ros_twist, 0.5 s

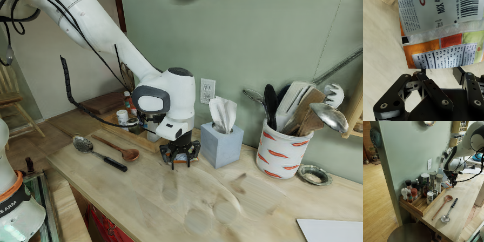R 477 -175 15, -2 2 -100, 88 -47 -3, 55. Camera 178 -556 478, 55 67 -50, 77 -64 -2

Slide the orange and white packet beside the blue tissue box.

twist: {linear: {x: -0.046, y: -0.004, z: 0.103}, angular: {x: 0.00, y: 0.00, z: -0.01}}
gripper: {position: 0.055}
